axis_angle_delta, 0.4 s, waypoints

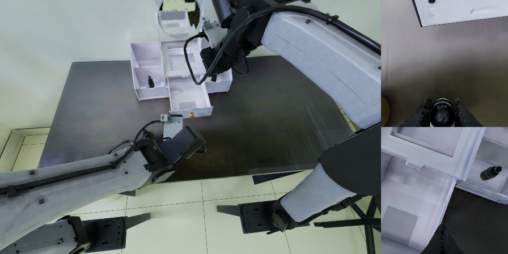R 428 -110 211, 44 18 -88, 38 -93 0, 0. L 264 18 58, 63 -7 -77, -11 -99 1, 22. Camera 55 1 568, 44 -8 -90, -9 -99 4

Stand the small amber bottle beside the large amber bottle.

right position: 4.3 -3.8 -1.7; rotation: -0.08 0.87 -0.49 2.3; gripper: 2.0
left position: 0.0 0.0 -0.5; rotation: -0.59 -0.66 -0.47 0.2; gripper: 1.5
